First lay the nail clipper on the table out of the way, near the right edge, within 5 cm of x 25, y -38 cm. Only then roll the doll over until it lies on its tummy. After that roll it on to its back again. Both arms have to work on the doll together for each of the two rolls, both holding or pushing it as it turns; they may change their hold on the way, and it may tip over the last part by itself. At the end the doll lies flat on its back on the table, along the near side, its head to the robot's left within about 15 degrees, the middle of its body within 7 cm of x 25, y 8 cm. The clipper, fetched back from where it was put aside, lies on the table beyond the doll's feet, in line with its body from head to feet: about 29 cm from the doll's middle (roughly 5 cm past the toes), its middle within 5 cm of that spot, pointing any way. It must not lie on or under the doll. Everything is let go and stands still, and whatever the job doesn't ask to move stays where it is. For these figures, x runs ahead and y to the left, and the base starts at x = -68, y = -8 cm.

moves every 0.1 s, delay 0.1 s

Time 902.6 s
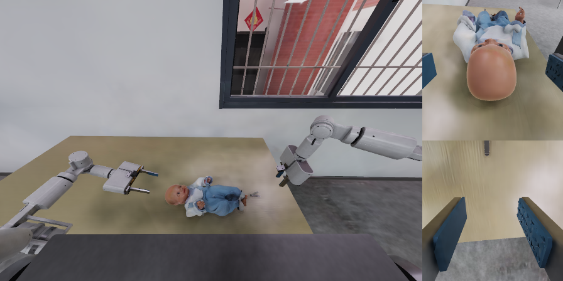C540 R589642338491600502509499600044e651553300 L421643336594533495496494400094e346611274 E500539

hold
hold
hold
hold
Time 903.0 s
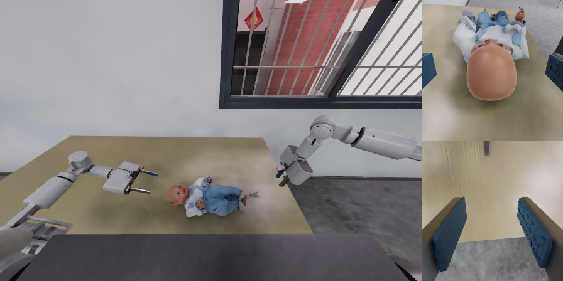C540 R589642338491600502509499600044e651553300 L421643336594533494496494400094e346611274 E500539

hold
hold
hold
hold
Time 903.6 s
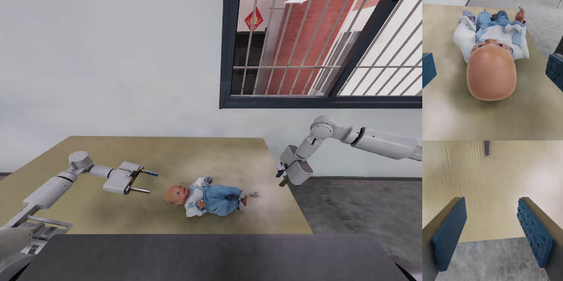C540 R589642338491600502509499600044e651553300 L421643336594533494496494400094e346611274 E500539

done
